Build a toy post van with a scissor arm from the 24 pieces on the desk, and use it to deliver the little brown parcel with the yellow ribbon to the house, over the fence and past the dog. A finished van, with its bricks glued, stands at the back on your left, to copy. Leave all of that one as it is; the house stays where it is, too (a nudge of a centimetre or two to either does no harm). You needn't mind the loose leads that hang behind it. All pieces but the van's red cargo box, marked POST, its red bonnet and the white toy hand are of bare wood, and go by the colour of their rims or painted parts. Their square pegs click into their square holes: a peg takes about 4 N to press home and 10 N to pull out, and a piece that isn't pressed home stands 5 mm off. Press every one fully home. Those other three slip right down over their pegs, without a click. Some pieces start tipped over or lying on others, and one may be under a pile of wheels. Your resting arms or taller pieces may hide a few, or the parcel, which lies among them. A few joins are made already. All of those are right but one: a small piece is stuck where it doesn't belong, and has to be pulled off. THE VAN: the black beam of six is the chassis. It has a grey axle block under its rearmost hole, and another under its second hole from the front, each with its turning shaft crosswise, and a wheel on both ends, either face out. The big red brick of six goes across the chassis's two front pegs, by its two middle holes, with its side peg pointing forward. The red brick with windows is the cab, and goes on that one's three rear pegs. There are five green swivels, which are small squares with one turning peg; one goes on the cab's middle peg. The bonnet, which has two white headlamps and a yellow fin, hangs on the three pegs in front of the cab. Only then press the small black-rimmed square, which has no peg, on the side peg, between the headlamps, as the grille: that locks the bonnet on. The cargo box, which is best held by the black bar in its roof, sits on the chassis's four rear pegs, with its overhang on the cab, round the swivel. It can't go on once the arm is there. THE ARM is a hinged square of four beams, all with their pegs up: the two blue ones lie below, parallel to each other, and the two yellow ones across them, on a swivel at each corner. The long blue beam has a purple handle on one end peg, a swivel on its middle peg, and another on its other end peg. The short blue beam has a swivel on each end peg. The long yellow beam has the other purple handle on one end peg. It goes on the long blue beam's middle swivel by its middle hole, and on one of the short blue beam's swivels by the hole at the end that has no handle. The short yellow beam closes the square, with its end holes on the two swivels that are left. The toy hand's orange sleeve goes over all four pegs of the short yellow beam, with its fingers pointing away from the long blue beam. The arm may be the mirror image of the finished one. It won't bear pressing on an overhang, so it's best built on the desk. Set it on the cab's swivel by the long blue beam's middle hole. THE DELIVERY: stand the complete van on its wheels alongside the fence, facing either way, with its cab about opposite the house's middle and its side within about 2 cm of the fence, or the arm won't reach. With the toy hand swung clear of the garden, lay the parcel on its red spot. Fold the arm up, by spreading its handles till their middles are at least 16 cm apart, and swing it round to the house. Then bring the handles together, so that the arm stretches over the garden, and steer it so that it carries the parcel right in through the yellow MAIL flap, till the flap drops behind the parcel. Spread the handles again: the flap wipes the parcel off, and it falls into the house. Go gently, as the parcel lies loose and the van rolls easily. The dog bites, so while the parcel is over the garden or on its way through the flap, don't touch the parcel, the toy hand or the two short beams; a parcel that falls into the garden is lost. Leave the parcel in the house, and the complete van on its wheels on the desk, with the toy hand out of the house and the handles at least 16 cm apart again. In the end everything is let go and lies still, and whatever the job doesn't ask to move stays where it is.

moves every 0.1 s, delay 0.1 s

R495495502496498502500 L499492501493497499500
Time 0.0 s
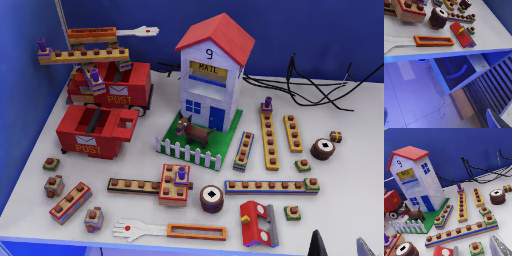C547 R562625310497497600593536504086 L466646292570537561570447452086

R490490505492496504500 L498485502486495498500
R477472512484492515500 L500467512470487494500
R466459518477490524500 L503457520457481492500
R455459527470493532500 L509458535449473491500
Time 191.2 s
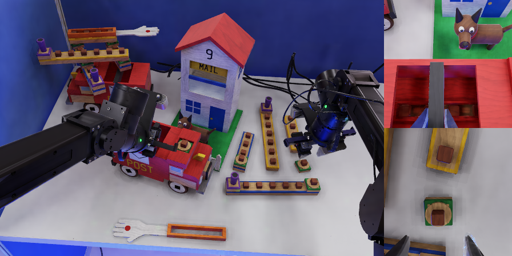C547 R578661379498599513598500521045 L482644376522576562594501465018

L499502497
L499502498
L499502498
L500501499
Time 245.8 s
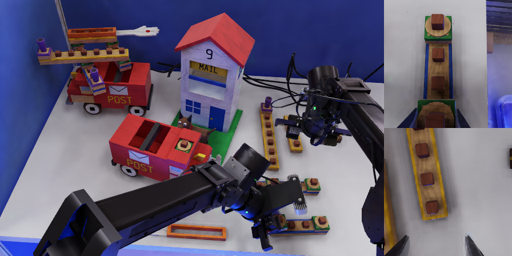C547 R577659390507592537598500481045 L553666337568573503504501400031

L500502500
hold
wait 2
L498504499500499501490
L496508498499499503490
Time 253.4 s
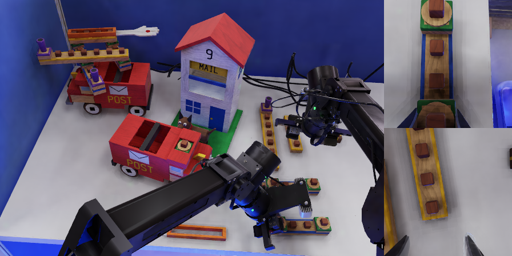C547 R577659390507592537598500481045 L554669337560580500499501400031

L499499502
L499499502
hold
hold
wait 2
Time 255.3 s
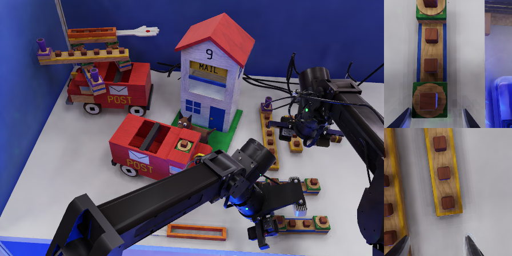C547 R570660389506593537599500485045 L548665336558581500500500400044

R463499497501492500500 L453458524502486501500
R480503501501496500500 L445460525502482503500
R493507504 L442463520502481504500
R499506504 L439467513502481504500
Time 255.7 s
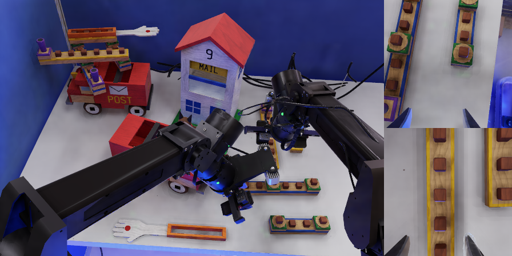C547 R558660388502593537600500494045 L531650344556582512517502401044

R500504502 L439469509502481503500
L436472506502480503500
L435474504502479503500
L434478498502479503500
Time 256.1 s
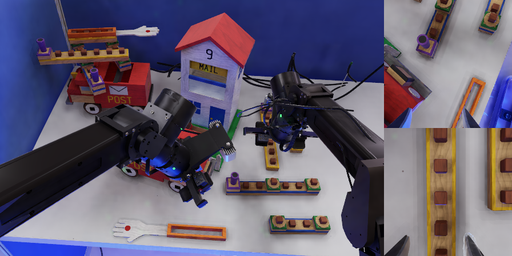C547 R557662388502593537600500494045 L508638346548584525539505408044

L433481493502479503500
L432486488502478503500
L433489485503478503500
L434493481503478503500
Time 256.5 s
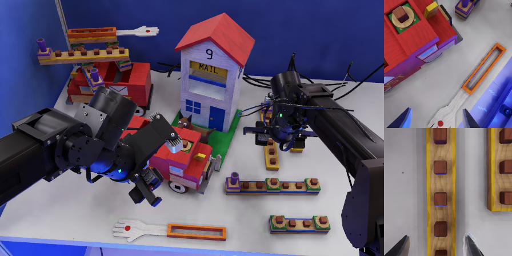C547 R558661388502593538600500494045 L483631341537585538561508421044

L435496479503478503500
L436501475503477503500
L436506471503476503500
L439511468503476503500
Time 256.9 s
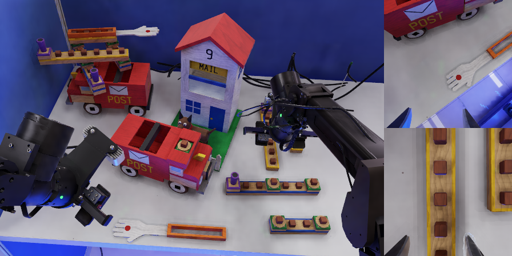C547 R558661389502593538600500494045 L459630331523585548579513440044

L441515467503476503500
L449517469503478503500
L456518471503480503500
L469514480502485502500
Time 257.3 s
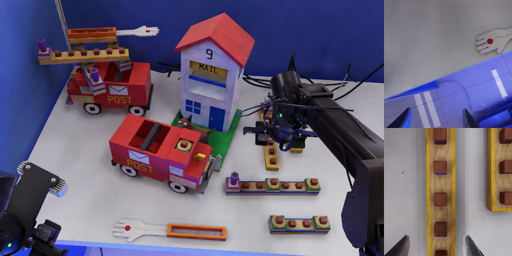C547 R558662389502593538600500494045 L439636317507583555592516464044

L479509488502490502500
L489504496501494501500
L494502500501496501500
L496501501
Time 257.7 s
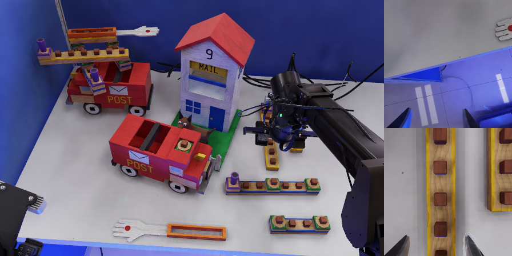C547 R558662389502593538600500494045 L433639312501583556595517473044

L496501501
L496500502
L497500502
L498500502
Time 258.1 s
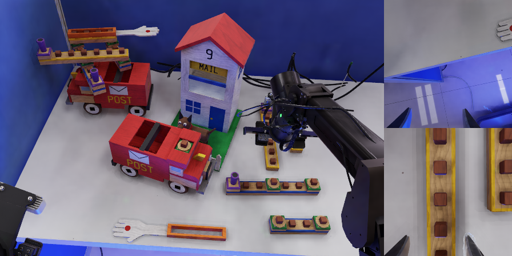C547 R558662389502593538600500494045 L433639312500583556595518474044

hold
hold
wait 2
R501508503
R502515507
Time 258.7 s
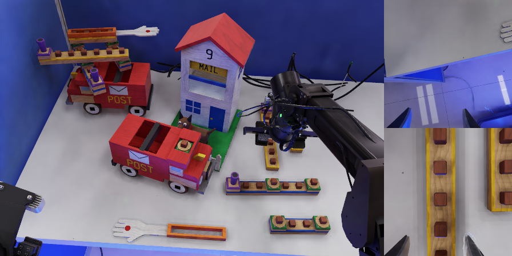C547 R558662389502593538600500494045 L432639313499582557595518475044

R502523510
R502525511
R500519509
R500513507
